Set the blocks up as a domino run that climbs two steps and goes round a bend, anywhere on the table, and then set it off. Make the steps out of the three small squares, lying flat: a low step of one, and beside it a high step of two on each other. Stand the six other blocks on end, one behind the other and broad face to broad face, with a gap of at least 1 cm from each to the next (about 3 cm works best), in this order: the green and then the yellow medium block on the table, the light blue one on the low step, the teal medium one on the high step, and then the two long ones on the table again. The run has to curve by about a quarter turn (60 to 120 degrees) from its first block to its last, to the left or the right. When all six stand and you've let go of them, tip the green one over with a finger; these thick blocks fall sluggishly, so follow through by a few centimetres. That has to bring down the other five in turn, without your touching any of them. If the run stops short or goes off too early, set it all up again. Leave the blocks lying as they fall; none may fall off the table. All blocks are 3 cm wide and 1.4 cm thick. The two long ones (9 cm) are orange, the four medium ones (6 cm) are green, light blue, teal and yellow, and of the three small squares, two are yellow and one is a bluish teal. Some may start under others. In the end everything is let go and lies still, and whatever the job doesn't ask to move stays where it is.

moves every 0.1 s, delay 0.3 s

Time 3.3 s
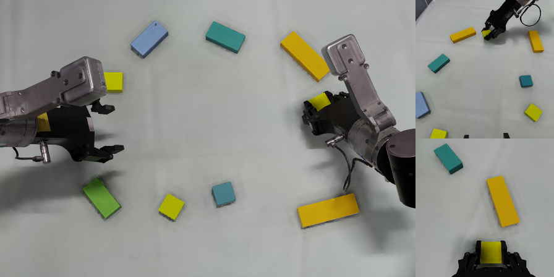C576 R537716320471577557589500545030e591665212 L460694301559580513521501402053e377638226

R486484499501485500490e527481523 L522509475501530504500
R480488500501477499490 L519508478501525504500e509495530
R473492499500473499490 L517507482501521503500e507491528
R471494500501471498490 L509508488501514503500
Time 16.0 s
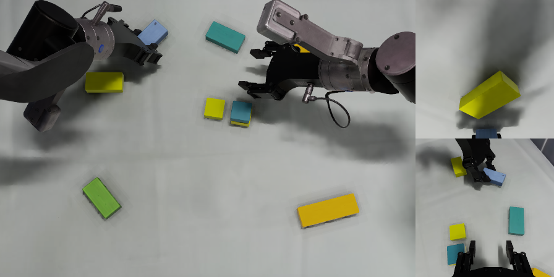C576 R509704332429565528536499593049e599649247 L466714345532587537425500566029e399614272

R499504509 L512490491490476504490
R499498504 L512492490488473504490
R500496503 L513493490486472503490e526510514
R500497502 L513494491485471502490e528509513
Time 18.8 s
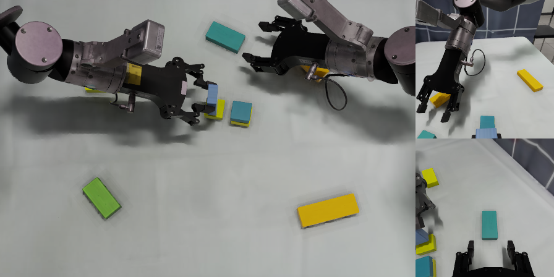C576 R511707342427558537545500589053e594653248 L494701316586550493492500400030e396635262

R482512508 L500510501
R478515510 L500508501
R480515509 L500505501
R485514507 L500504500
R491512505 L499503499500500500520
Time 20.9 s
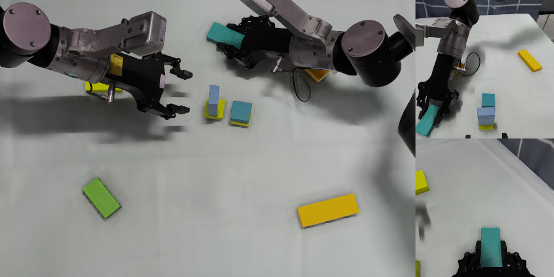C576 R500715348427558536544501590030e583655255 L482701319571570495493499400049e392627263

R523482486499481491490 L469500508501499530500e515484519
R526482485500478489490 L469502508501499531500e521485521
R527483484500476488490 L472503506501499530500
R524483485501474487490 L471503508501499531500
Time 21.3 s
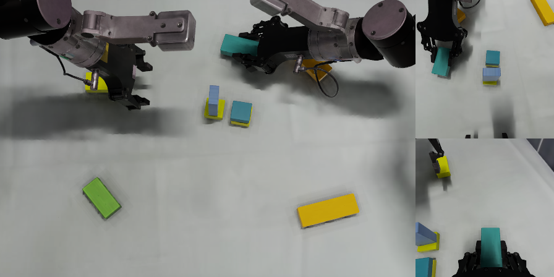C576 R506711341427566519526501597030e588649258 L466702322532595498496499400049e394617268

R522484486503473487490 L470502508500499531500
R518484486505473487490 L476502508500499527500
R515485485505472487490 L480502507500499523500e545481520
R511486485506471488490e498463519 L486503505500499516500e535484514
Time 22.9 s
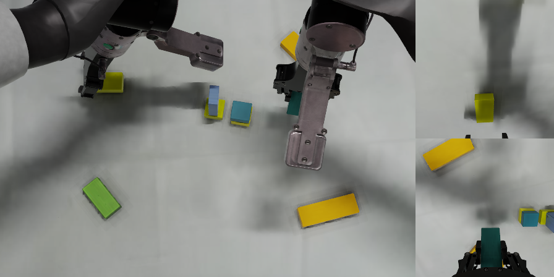C576 R526696315500600498401500513030e591606276 L444706328458591500500500400049e423602285

R490494496514469504490 L498499502
R487497495513471506490
R485499494511471508490
R484502494509472509490
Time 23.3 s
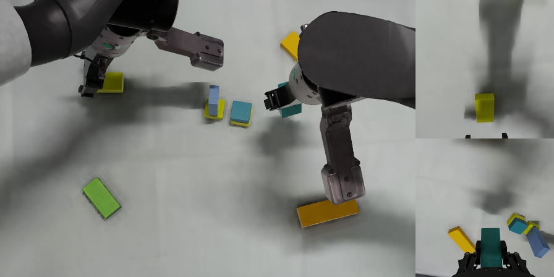C576 R522693313493598519406500466030e596602273 L444706328458591500500500400049e425600285

R484503496508473509490
R483505498507475509490
R483506499505476509490
R486509502504481508490
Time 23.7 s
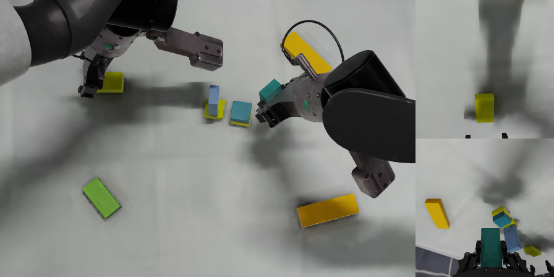C576 R515693313471591529429500429030e602604267 L444706328458591500500500400049e425600285

R488511505503485507490e498508502
R492512503501490504490
R494512502500495503490
R496506501
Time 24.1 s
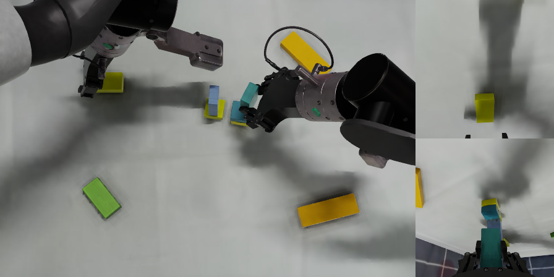C576 R508696313451584524457500410030e604606266 L444706328458591500500500400049e425600285

R499503499
hold
hold
hold
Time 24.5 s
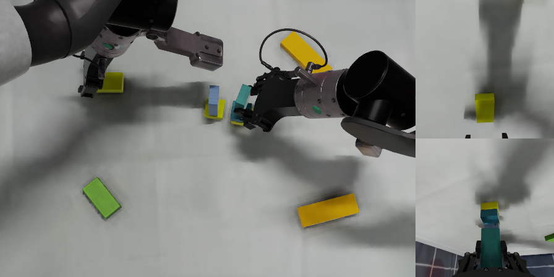C576 R506699314446582521463499407030e603608267 L444706328458591500500500400049e425600285

hold
R499504500
R499508500
R501509499
R501508500
R500506500
R500504500
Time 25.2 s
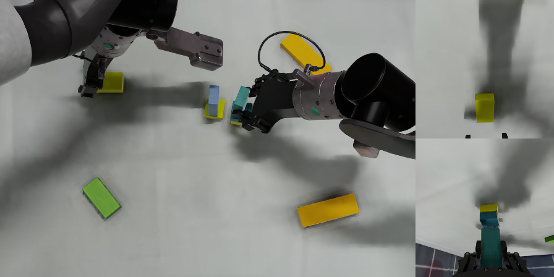C576 R506701314446581521464499407030e603609267 L444706328458591500500500400049e425600285

R500501500500500499520
R500500501500500499520
R500500501500500500517
hold
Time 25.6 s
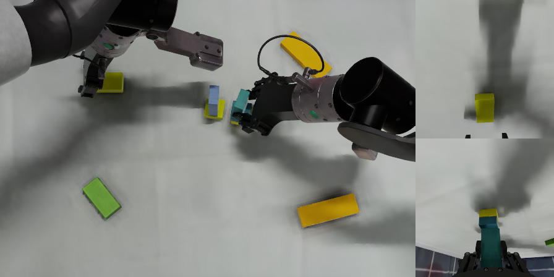C576 R506703314446582521463499407031e602610267 L444706328458591500500500400049e425600285

hold
hold
hold
R503493499
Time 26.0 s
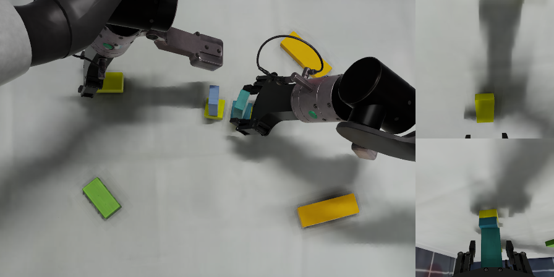C576 R506703314446582520464499407048e602610267 L444706328458591500500500400049e425600285

R505487499
R516489502501504500500 L507507500
R526493505501509500500 L513514500500499500500
R537502511500515500500 L517520499
R542508516499518500500 L517522500
R546509520498519498500 L513518499
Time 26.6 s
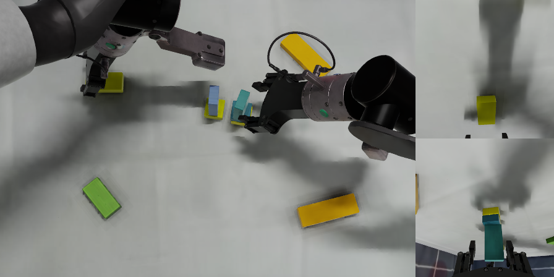C576 R511700314448582523460500408049e605608264 L446707329458591500500500400049e427602285

R547507524498519496500 L508514498
R541503525498515496500 L504507499500499500460
R534500523497512497500 L502503499500499500460
R521499519498508498500 L501501500500499500465
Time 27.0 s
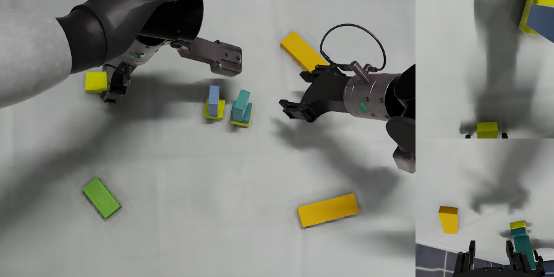C576 R528703321457584534438499422049e611608257 L452715329458591500500500400049e432608286

R512500516500504499500 L500501499500500500472
R504501508 L500501498500500500472
R500500503 L500501498500500500472
R498499501 L500495499
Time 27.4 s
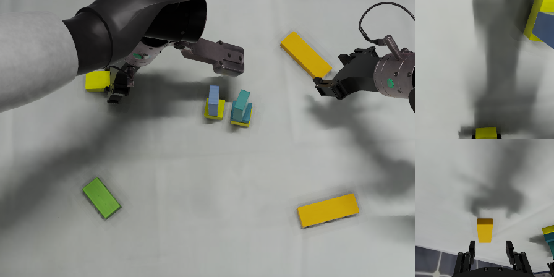C576 R541704329465586536427499432049e612608256 L452716329458591500501500400029e433609286

L499489499
L500482500500500495490
L502479500500499490490
L507482500502498482490
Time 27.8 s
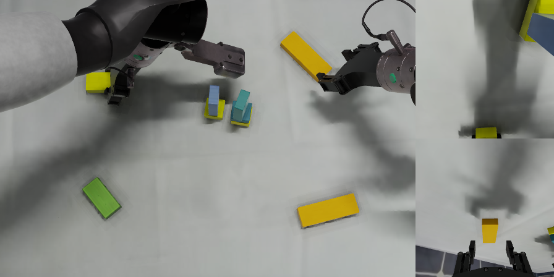C576 R541704330466586537426500433049e612608256 L452715328458591499501500400029e432608286

L512486497502498475490
L515490494502497471490
L518491494502496469490
L519494491502496468490
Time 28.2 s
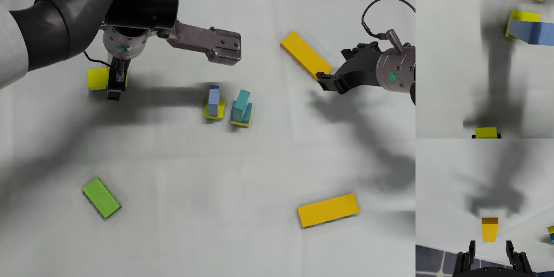C576 R541704330466586537426500432049e612608256 L455708327477597499502500400029e420604283

L519494491503496468490
L519495490503495469490
L519495490503495469490
L520496489504495470490
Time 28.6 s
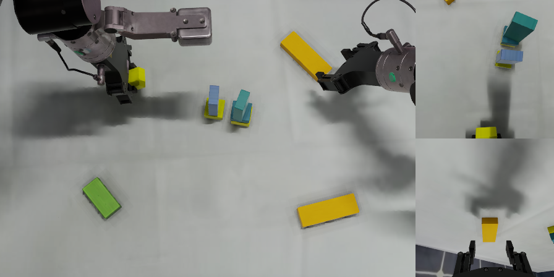C576 R541704330466586537426500432049e612608256 L464705325523597502506500400029e398609272

L519497489504494470490
L519498488504494471490
L517500488504494473490
L515504490503495479490
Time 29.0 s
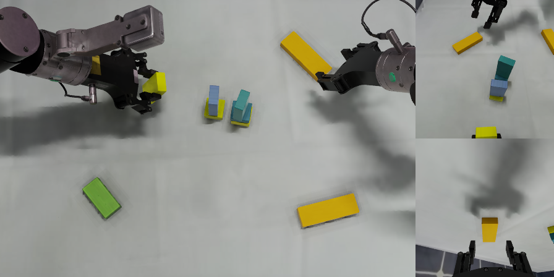C576 R541704330466586537426500432049e612608256 L474701321564576509512501401029e386617260

L512508491502496484490
L509511494502498491490e504520494
L505515496500499497490e505516497
L502508499
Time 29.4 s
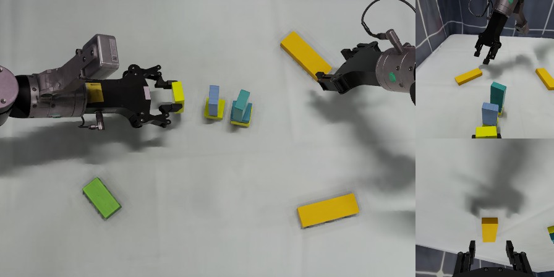C576 R541704330466586537426500432049e612608256 L481701317586547518520501402029e383626253

L500502500
hold
hold
R497506503 L500504501
